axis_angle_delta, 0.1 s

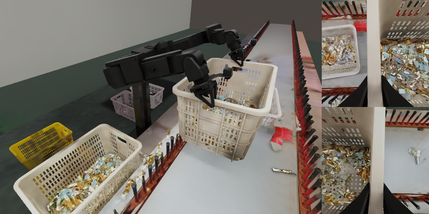R 700 -408 657, 55 2 -84, 4 -100 1, 19. L 698 99 654, 54 -1 -84, -1 -100 0, 19. Base. Camera 820 -923 980, -46 69 -56, 83 56 0

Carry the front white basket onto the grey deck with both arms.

right position: 4.0 -3.0 -0.9; rotation: 0.36 -0.93 0.10 0.6; gripper: 0.0
left position: 4.0 -3.0 -0.8; rotation: 0.12 -0.99 0.04 0.4; gripper: 0.0
base: 0.0 0.0 0.0
